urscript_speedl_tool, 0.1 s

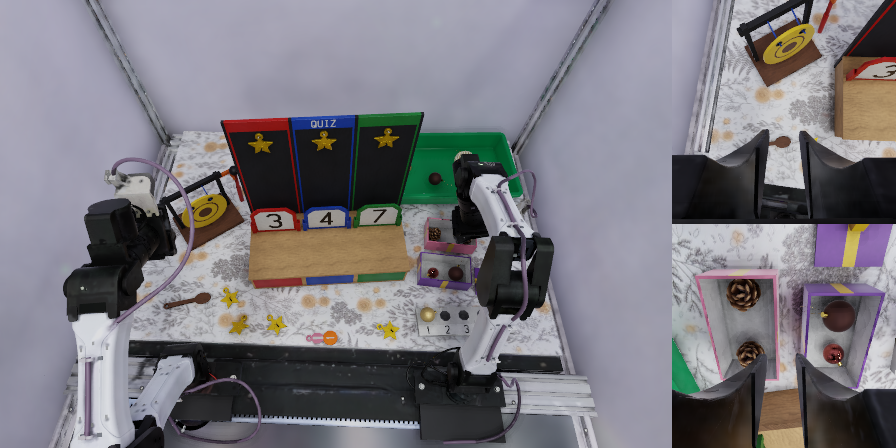R 330 888 491, 36 93 -3, -12 1 -99, 27. L -344 696 387, -9 58 81, 99 1 10, 28. Camera 999, 0 86 51, 100 -1 0

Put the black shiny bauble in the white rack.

speedl(in_tool([-0.018, 0.154, -0.031, -0.02, 0.00, 0.03]), a=5) # right
rq_move(154) # right
speedl(in_tool([0.000, 0.000, 0.000, 0.00, 0.00, 0.00]), a=5) # left
rq_move(170) # left
